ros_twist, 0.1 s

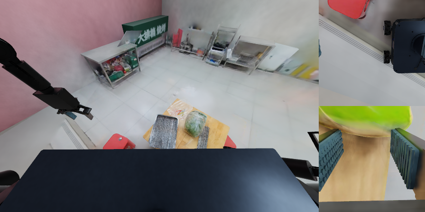R 192 -524 38, 7 -25 -97, -53 -83 17, 44. L 366 423 596, -1 0 -100, -3 -100 0, 84. Base. Camera 110 -1 1035, 61 0 -79, -1 -100 0

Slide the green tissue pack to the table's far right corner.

right_twist: {linear: {x: 0.154, y: -0.099, z: 0.001}, angular: {x: 0.00, y: 0.04, z: 0.12}}
right_gripper: {position: 0.043}
left_twist: {linear: {x: 0.000, y: 0.000, z: 0.000}, angular: {x: 0.00, y: 0.00, z: 0.00}}
left_gripper: {position: 0.084}
cmd_vel: {linear: {x: 0.000, y: 0.000}, angular: {z: 0.00}}
